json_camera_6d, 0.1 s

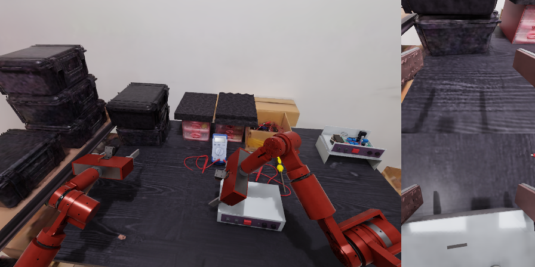R 54 205 684, -42 57 71, 25 -68 69, 94. L -296 70 743, 13 -27 95, 99 8 -11, 94. Base. Head 0 35. Camera 623, 0 -81 -59
{"right": {"position": [0.054, 0.205, 0.684], "rotation": [-0.872, -0.467, -0.146, 0.247, -0.677, 0.693], "gripper": 0.094}, "left": {"position": [-0.296, 0.070, 0.743], "rotation": [0.042, -0.960, -0.277, 0.991, 0.075, -0.109], "gripper": 0.094}, "base": [0.000, 0.000, 0.000], "head": [0.000, 0.618]}

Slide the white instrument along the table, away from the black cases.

{"right": {"position": [0.090, 0.205, 0.685], "rotation": [-0.855, -0.511, -0.089, 0.325, -0.661, 0.676], "gripper": 0.094}, "left": {"position": [-0.296, 0.070, 0.743], "rotation": [0.042, -0.960, -0.277, 0.991, 0.075, -0.109], "gripper": 0.094}, "base": [0.000, 0.000, 0.003], "head": [0.000, 0.617]}
